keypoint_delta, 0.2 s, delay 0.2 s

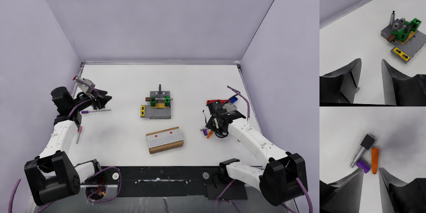R 287 783 336, 27 88 40, 81 2 -59, 26. L -251 644 448, 70 14 70, 70 1 -71, 38. Camera 853, 1 86 51, 100 -1 0

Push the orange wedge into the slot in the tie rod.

R502501498504499503511497497 L499500502503502497497503503
